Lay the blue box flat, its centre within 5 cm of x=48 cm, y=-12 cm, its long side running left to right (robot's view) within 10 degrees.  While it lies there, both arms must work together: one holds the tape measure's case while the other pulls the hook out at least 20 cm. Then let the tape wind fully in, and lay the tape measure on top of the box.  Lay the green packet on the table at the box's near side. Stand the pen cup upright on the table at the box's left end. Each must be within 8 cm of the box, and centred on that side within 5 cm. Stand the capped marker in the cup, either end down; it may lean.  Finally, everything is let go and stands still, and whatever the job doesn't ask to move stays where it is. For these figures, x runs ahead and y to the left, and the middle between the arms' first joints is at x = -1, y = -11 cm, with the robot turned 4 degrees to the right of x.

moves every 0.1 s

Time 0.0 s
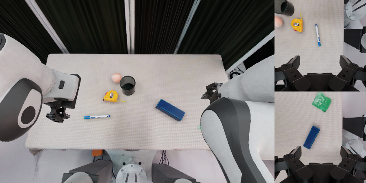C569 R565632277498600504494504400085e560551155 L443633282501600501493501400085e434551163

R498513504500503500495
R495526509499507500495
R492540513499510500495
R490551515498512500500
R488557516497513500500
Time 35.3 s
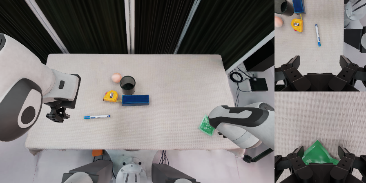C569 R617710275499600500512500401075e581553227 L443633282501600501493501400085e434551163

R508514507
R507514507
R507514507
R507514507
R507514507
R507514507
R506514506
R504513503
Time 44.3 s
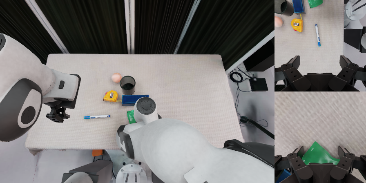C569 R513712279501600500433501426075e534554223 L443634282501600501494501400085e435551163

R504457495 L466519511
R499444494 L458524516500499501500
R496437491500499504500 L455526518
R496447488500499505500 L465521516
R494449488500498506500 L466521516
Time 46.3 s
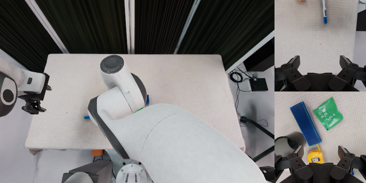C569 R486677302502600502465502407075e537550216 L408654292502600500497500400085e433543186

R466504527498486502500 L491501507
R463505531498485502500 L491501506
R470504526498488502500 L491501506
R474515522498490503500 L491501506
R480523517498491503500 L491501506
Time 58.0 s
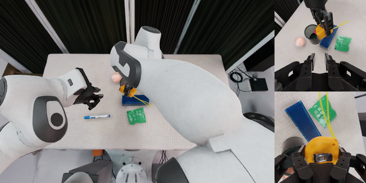C569 R496679312474590465457456421064e537559235 L467647298541585533552508415022e427547173

R534487481487510508490 L551491491504485486500e487505492
R533487482487510507490 L551492491504485486500e487502500
R531487482488509507490 L549493492504486486500
R531486483488509507490 L548501497503487488500
R530486483488509507490 L547509502502489489500
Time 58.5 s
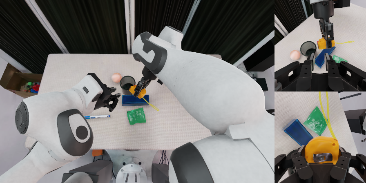C569 R508677309462581455452441435064e543559238 L484644298548574547566505425022e424547177

R530486484487510507490 L546518507501491491500
R525487485489508506490 L540526515499494495500e529484573
R519490487492506505490 L533529521498495498500e548486562
R513492489494504504490 L528528526498496500500e556490549
R508494489495502503490 L523525526499497500500
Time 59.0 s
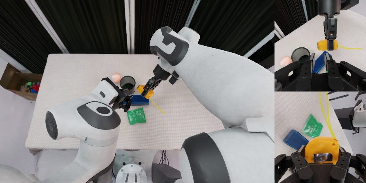C569 R516674307452573451450432447064e547559239 L496651301550571550570502429022e428543195

R506495489496501502490 L520522521
R505496490497501502490 L514514514
R504497491 L512509510
R504497492 L511506506
R503497492 L511504505500499497500
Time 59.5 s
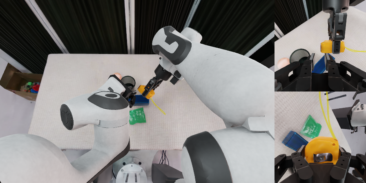C569 R517673307451572451450431448064e548559240 L499657306548572550571502429022e438542204

R503497492 L511505505
R503497492 L512506505
R503497491 L512507505
R503497492 L511506504
R503498493 L509503503
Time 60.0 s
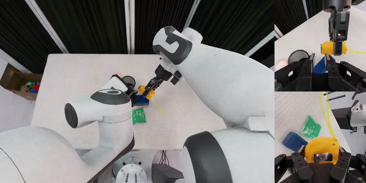C569 R517673306451571450450430449064e548559240 L501659307548572550571502429022e441543206

R502498493 L508501502
R501498494 L507499501
R501498494 L507499500500499497500
R501498494 L506499500500499497500
R501498494 L506499500
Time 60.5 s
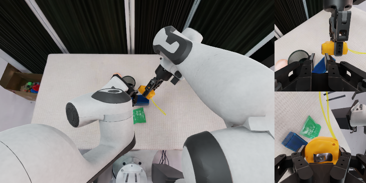C569 R517673306450571450450430449064e548559240 L501659308548572550571502430022e441543207

R501498494 L506499500
R501498494 L507499500
R501498496 L507499500
R500498497 L507499500
R499497498 L507499500
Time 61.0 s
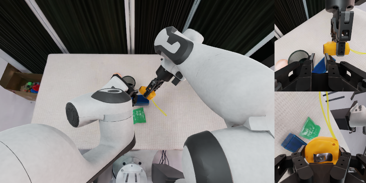C569 R518673305450570450451429450064e548559240 L501659308548572551571502430022e441543207

R498497498 L507499499
R498497498 L507499499
R498497498 L505499500
R498497498 L504500500
R499497498 L504500500
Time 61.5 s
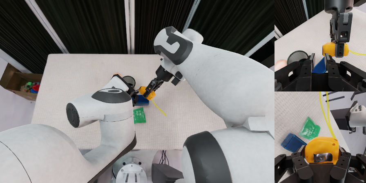C569 R518673305450570449451429450064e548559240 L502659308548571551571502430022e442543207

R499497498 L504500500
R500498498 L504500500
R500498498 L504500500
R500498499 L504499500
R500498499 L504499500
R500498499 L504499500
R500498499 L504500500
R500498499 L504500500
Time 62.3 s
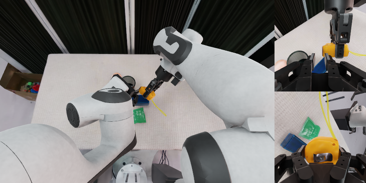C569 R517673305451571449451429450064e547559239 L502659308549571551571501430022e442543207

R500498499 L503500500
R500498499 L503500500
L502500500
L503500500
L502500500
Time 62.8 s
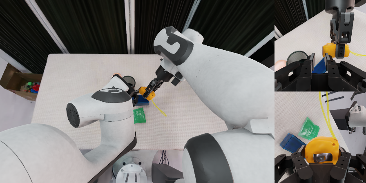C569 R517672305450570449451429449064e548558239 L502659308549571551571501430022e442543207

L503500500
L502500500
L503500500
L505501501
L507503502
L509505503
L508505503
L508506503
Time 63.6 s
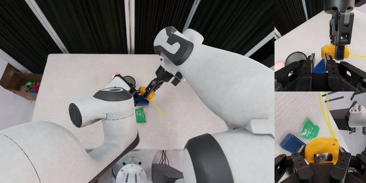C569 R517672305450570449451429450064e548558239 L504660308549571551571501430022e443543208

L509506503
L507504503
L507504503
L506504504
L505504504
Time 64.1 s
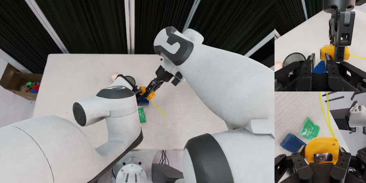C569 R517672305450571450451429449064e548558239 L505662309549571551571501430022e445543210

L505504503
L505503503
L505503503
L505503503
L500500500500500500500
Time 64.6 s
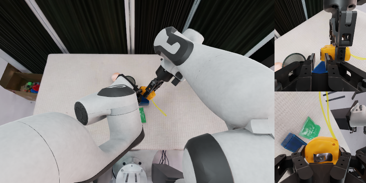C569 R517673305450571450450430449064e548558239 L506663310549571551571501430022e446544212

hold
hold
hold
L500500500500500500478
L500500500500500500478
L500500500500500500479
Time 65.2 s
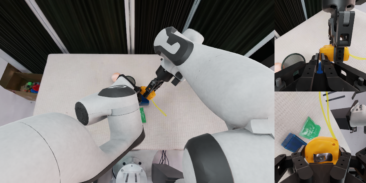C569 R518673305450571450450430450064e548558239 L506663309549571551571501430005e446544212

R499499498 L498500501500499500494
hold
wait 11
L490500510
L480500520
L471500530
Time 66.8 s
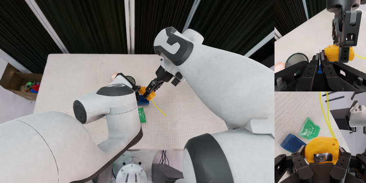C569 R517673305450571450450429450064e548558239 L504663311548571551571502430003e446544212

L465500536
L469501533
L469502532498499497497
R502501501 L470502532498500498497
R503501502 L473502530
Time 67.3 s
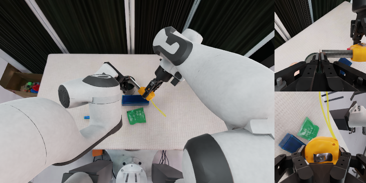C569 R517672304450570449451429450064e548558239 L491662324549571551571503429003e444544215

R503501502 L471502532
R503501503 L469503534
R503501503 L471503532
R503501503 L468503534
R503501503 L467503535
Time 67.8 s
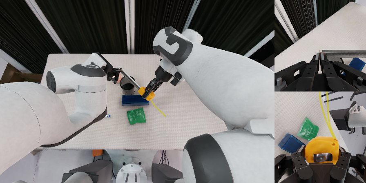C569 R516672304450570449451429450064e548558239 L480662334549570551570502429003e444545220

R503501503 L470503532498499499497
R503501503 L470503531
R503501503 L473503528
R503501503 L476502525
R503501503 L479502522
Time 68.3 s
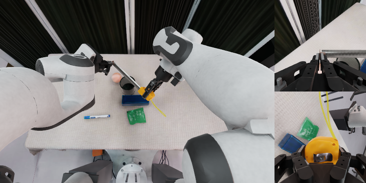C569 R517672304450570449451429450064e548558239 L470662344550570552571502429003e444547226

R503501503 L483502518
R503501502 L486502515
R502502502 L488502512
R502502501 L489502510
R501502501 L489502509
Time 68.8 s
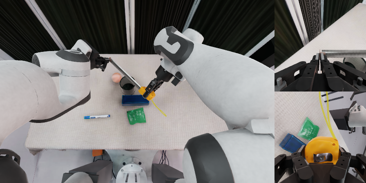C569 R517672305450570449451429450064e548558239 L466662349550569552571501430003e444548229

R501502501 L488501509
R501502501 L488501509
R501502501 L489501508
R501502501 L492502506
R500502501 L494502504
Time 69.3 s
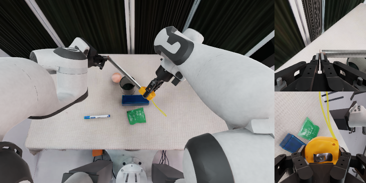C569 R517672305450570449451429450064e548558239 L464662351550569552571501430003e444549230

L495502502
L495501501
L495501501
L495501501
L495501501
L495501501
L496501501
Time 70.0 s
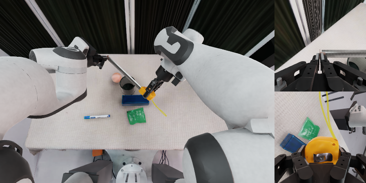C569 R517672305450570449451429450064e548559239 L463662351550570551571501430003e444549231

L497501501
hold
L501502499
L502502499
L502501499
L503501499
L503501499
L503501499
L503501499
L503501498
L503500498
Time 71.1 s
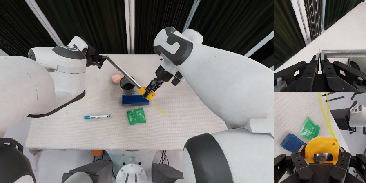C569 R517673305450571450451429449064e548559239 L462663352550570551571500430003e444549231

L502500499
hold
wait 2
L510500490
L519500481
L528499470
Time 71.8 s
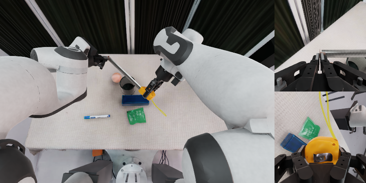C569 R517673305450571450450429450064e548559239 L465663351550571550570500429003e445549231

L534498462
R500498499 L532496461
R499497499 L533494458
R498496499 L533493457
R497496499 L529493461
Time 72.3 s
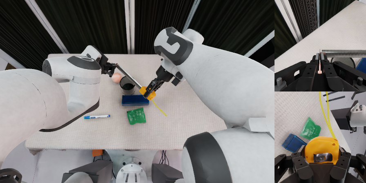C569 R518673305450571450450430450064e548559239 L475664341549572549571500430003e446547226

R497497498 L531493460
R497497498 L532494459
R497497497 L528494462
R497497497 L530494460
R497497496 L532494459
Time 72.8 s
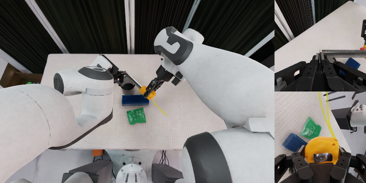C569 R518673306450571450449430450064e548559239 L488664329549572550571500430003e446545219

R497497496 L528494462
R497497496 L527494463
R497497496 L524494467
R497497496 L521494470
R497497496 L518495473
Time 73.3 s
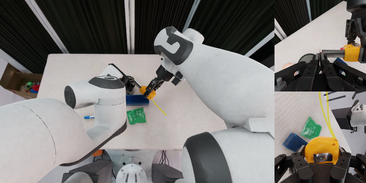C569 R518673306451572451449430449064e548559239 L497663320549571550571500430003e446544215

R497497495 L514495476
R497497495 L511495479
R497497495 L509495481
R497497495 L508495482
R497497495 L508495483
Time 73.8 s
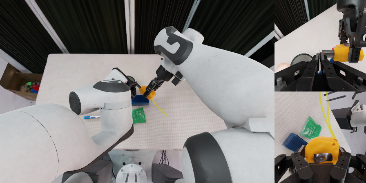C569 R518673306451572451449430449064e548559239 L501663316549571550571500430003e446544214

R497497495 L508495483
R498497495 L509495483
R498497495 L507495485
R498497496 L506496487
R498497496 L504496489
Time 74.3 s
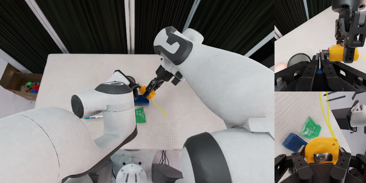C569 R518673306451571450450430449064e547559239 L503663314549571550572500430003e446544213

R498497496 L503496490
R498497496 L503496490
R498497496 L503496490
R498497496 L503496490
R498497496 L503496490
R498497496 L503496490
R498497496 L503496490
R498497496 L503496490
R498497496 L503496490
R498497496 L503496490
R499497496 L503496490
R499497496 L503496490501500499532
R499497496 L503496490501500499532
